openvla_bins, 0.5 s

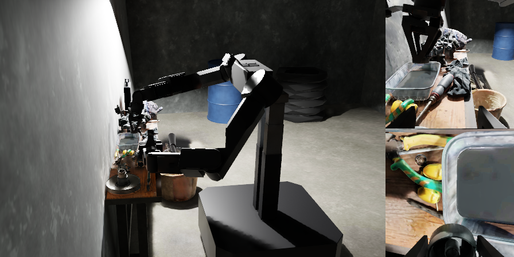R -295 9 1978, -14 99 8, -14 -10 99, 38. L -197 63 1799, -18 -41 89, 98 -5 17, 51. Base. Camera 796, 0 -94 -34

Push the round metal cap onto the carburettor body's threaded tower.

148 127 104 58 127 117 56 125 122 150 129 129 126 131 128 128 128
